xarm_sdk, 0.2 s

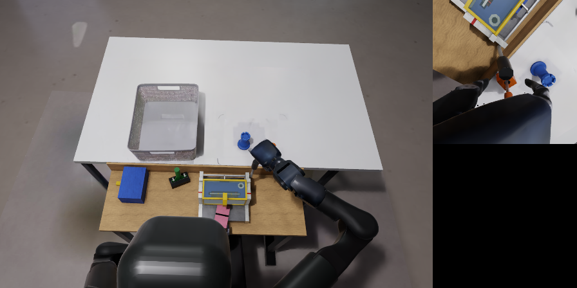R 481 -214 187, 16 3 -99, 74 65 14, 52, tips -18 87 169, -19 155 180, -22 93 113, -40 97 114, -58 100 109. L 289 -80 -24, 91 -16 -37, -18 -98 -3, 53, tips -12 100 158, -12 174 163, 3 107 105, 22 112 108, 41 115 108. Camera 29 -47 1141, 48 -1 -88, 2 -100 2
right.set_servo_cartesian([480.8, -214.5, 186.8, 171.8, 4.9, 130.5])
right.set_gripper_position(578)
right.move_thumb(-17.5, 86.6, 168.9)
right.move_index(-18.6, 155.3, 179.5)
right.move_middle(-21.8, 92.9, 113.3)
right.move_ring(-40.2, 97.2, 113.7)
right.move_little(-57.9, 99.6, 108.7)
left.set_servo_cartesian([289.4, -79.7, -24.1, -176.0, -68.1, -14.3])
left.set_gripper_position(573)
left.move_thumb(-11.7, 99.9, 157.6)
left.move_index(-12.3, 174.5, 163.4)
left.move_middle(2.7, 107.1, 105.1)
left.move_ring(22.4, 112.0, 107.6)
left.move_little(40.7, 114.7, 108.5)

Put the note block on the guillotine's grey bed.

right.set_servo_cartesian([480.8, -214.5, 186.7, 171.8, 4.9, 130.5])
right.set_gripper_position(536)
right.move_thumb(-17.6, 86.5, 168.9)
right.move_index(-18.6, 155.4, 179.5)
left.set_servo_cartesian([289.4, -80.0, -24.1, -176.0, -68.1, -14.2])
left.set_gripper_position(45)
left.move_thumb(-11.7, 99.7, 157.7)
left.move_index(-12.3, 174.4, 163.5)
